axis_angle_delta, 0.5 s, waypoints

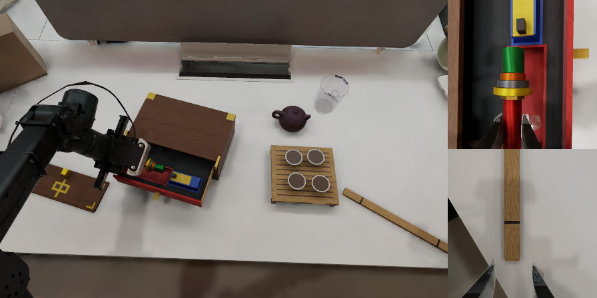R 260 -580 60, 25 37 -90, 86 -51 2, 34. L 424 225 104, 11 -46 -88, -94 24 -24, 16. Camera 154 -3 750, 44 2 -90, 5 -100 0

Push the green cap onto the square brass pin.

right position: -0.3 0.5 0.0; rotation: 0.79 0.51 0.33 1.2; gripper: 3.4
left position: -0.3 -0.2 -0.1; rotation: -0.56 0.82 -0.16 1.3; gripper: 0.0
